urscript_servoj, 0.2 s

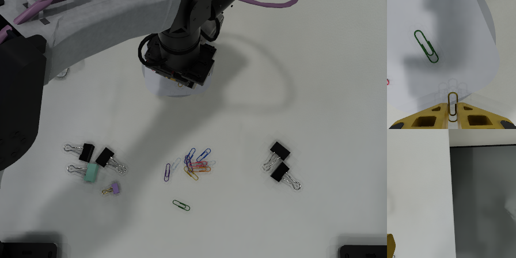R joints -13 77 97 -83 -6 -12, 277 -359 314, 46 -1 -89, 1 -100 1, 94. L joints -43 125 96 -61 0 -19, 301 27 39, 0 1 -100, -42 -91 -1, 7. Camera -3 -3 695, 31 2 -95, 1 -100 -1
servoj([-0.2306, 1.3487, 1.6979, -1.4489, -0.0994, -0.2147]) # right
rq_move(0) # right
servoj([-0.7579, 2.1805, 1.6682, -1.0592, -0.0039, -0.3251]) # left
rq_move(237) # left

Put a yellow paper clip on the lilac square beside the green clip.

servoj([-0.6761, 2.2697, 1.7686, -1.0864, 0.0055, -0.5954]) # left
rq_move(248) # left
